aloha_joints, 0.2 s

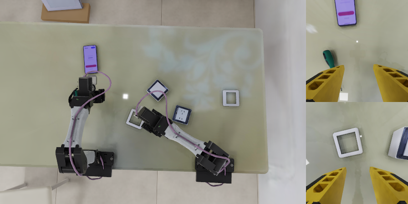R joints 59 106 74 -40 0 -1, 209 37 77, 16 27 -95, 86 -50 0, 51. L joints 1 87 59 -43 -1 -3, 325 321 105, 32 2 -95, 8 -100 1, 63. Camera 133 14 1422, 12 1 -99, 5 -100 0
[0.024, 1.513, 1.021, -0.754, -0.013, -0.051, 0.67, 1.024, 1.845, 1.286, -0.695, -0.003, -0.016, 0.54]

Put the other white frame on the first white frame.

[0.167, 1.502, 1.001, -0.762, -0.001, 0.013, 0.66, 1.101, 1.962, 1.427, -0.731, -0.014, -0.040, 0.55]
